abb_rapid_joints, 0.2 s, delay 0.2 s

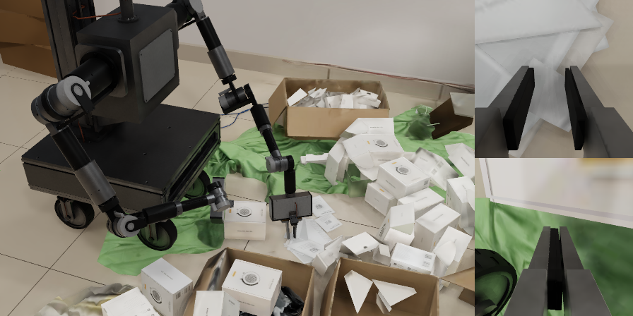R joints 124 -83 -152 -69 65 64 26, 276 53 70, -16 57 -81, 23 -77 -59, 0. L joints -121 -99 154 -44 -27 53 8, 560 54 20, 14 -22 -97, -86 -51 -1, 18. Camera 874 -1413 1387, -28 78 -56, 94 34 0
T_ROB_R: MoveAbsJ [124.1,-83.4,-152.4,-69.4,65.1,63.5,26.2], vmax, fine, tool0;
T_ROB_R: g_MoveTo 0.0;
T_ROB_L: MoveAbsJ [-120.7,-99.2,153.7,-44.0,-27.2,53.4,8.4], vmax, fine, tool0;
T_ROB_L: g_MoveTo 17.9;

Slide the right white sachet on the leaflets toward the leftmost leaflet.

T_ROB_L: MoveAbsJ [-121.1,-99.8,154.2,-43.4,-27.2,54.7,8.5], vmax, fine, tool0;
T_ROB_L: g_MoveTo 18.0;
